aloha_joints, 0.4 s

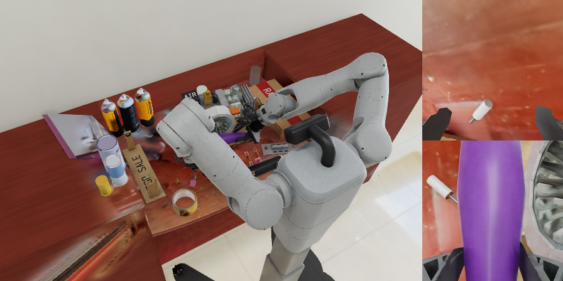R joints -157 45 141 -118 72 26 2, 421 -9 92, 36 51 -78, 93 -20 30, 40. L joints 122 65 -92 -126 28 -11 9, 348 141 77, 20 -38 -90, 28 90 -32, 67. Camera -363 525 1178, 57 -31 -76, -48 -88 0
[2.130, 1.140, -1.603, -2.193, 0.489, -0.189, 0.164, 0.82, -2.735, 0.794, 2.455, -2.063, 1.250, 0.451, 0.041, 0.48]

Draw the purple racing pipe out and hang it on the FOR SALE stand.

[2.134, 1.061, -1.638, -2.276, 0.084, -0.043, 0.145, 0.82, -2.735, 0.794, 2.455, -2.063, 1.250, 0.451, 0.041, 0.00]
